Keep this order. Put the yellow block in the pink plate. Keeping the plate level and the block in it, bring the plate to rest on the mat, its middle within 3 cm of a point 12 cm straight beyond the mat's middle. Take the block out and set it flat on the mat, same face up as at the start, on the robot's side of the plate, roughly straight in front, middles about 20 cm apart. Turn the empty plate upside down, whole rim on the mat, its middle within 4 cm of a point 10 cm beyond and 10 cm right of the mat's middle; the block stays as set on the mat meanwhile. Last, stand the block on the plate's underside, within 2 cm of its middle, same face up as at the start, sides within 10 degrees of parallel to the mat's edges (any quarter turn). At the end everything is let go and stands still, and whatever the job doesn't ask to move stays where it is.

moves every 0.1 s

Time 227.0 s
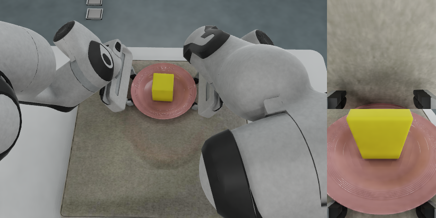C562 R524703369451587504508501600078e537583275 L477703372549587496508500600078e430581288

R515486499500500491500 L481491502500500505500
R507470498499500487500 L471475500501500507500
R495460496498500487500 L469463496501500507500
R481463498498500487500 L472462490500499507500
R480473499498500487500 L474470487500499507500
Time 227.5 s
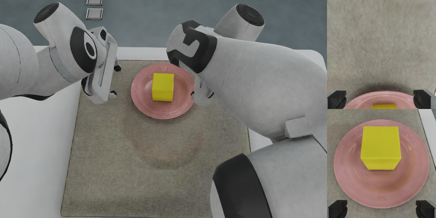C562 R521687369470595503508500600078e538577267 L464689370539592497508500600078e432574276

R477484501498500487500 L475479485500500507500
R474486502498500487500 L476480483501500507500
R471492502498500487500 L476478482501500507500
R472497503498501487500 L477479482501499507500
R473501503498501487500 L476480483500499507500
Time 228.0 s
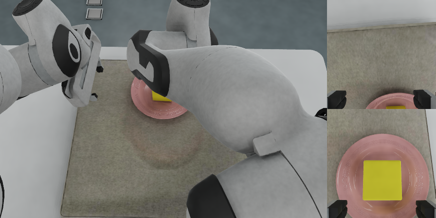C562 R505682370491600501508500600078e531578265 L454679362528596498509500600078e436568261

R475500503499500487500 L476479484500500507500
R489499502499500492500 L476479483501500506500
R500500501499501497500 L477479483501499506500
R508500501 L476480482501499507500
R505500500 L476479483500500507500
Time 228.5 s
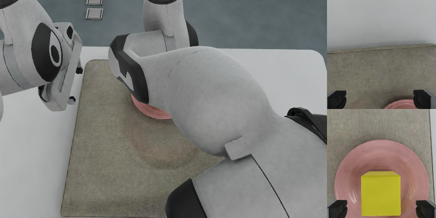C562 R500682371500600500509500600078e527581265 L442668353517599499509500600078e440566247

L477479483500500507500
R502500499 L477480483501499506500
R503500499 L485488489501499504500
L487490490500500503500
L488491492500500504500
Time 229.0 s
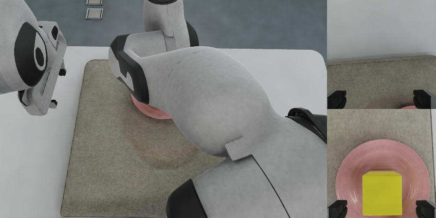C562 R500682370500600499509501600078e527581265 L435660347508600499509500600078e443566236

L485487491501499504500
L490490491
L492494493500500502500
L491495495500500503500
L491494496
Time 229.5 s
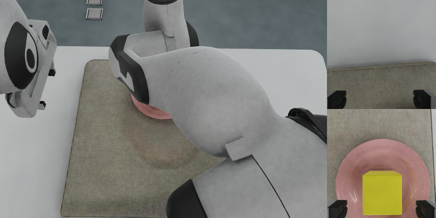C562 R500682370500600499509501600078e527581265 L430656344503600500509500600078e445566231

L493495495500500502500
L493496496
L493495495500499502500
L493495496501499502500
L495497497
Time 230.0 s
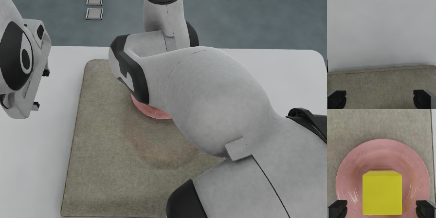C562 R500682370500600500509500600078e527581265 L428654342501600500508500600078e446567229

L497499498
L498500500
L498500500
L498500500
L498500500
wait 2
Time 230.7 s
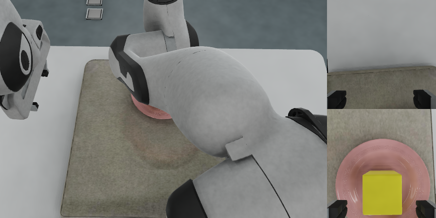C562 R500682370500600500509500600078e526581265 L428653342500600500508500600078e446567228

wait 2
R500508501
R500516501500499500500
R500522501
R500520502
R500515502
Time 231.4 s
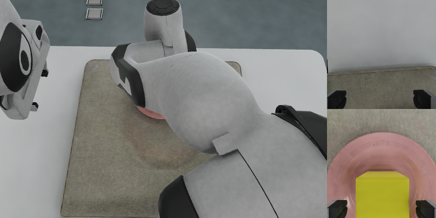C562 R501689370501600500508500600078e524583267 L428653342500600500508500600078e447567228

R500510501
R499510501
R499509501
R499509501
R500509501
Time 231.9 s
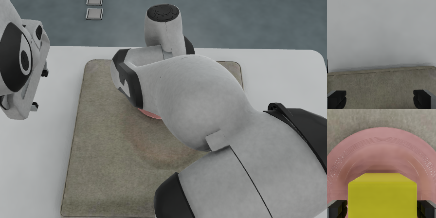C562 R501693370501600500508500600078e523584269 L428653342500600500508500600078e447567228

R500508501
R500507502
R500505502500499501495
R499502501500499501495
R499501501500500501491
